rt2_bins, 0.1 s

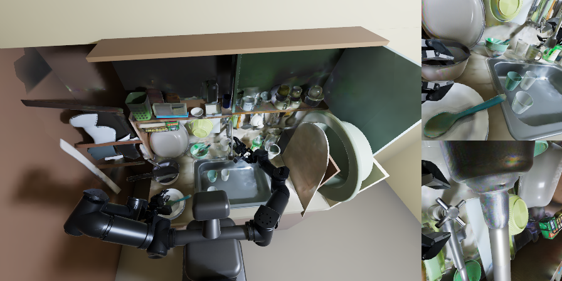R 673 -206 335, 75 64 16, 1 -26 97, 71. L 293 275 292, 73 -39 -56, -62 -5 -78, 35. Camera -126 0 1343, 63 -3 -78, -7 -100 -1

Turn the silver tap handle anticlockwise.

0 129 129 128 128 128 128 83 128 128 128 128 128 128 172
